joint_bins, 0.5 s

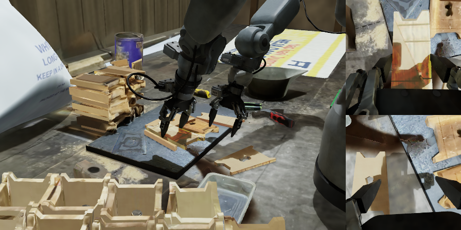R joints -15 67 -73 84 58 -36 9, 348 62 68, 15 36 -92, 93 -38 0, 99. L joints 18 -33 60 -97 -94 28 -33, 420 242 124, 32 -9 -94, -26 -97 0, 66. Camera -52 1023 551, 47 -79 -38, -86 -51 0

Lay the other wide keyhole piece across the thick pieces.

107 135 119 151 159 121 194 248 124 127 132 129 123 125 125 62
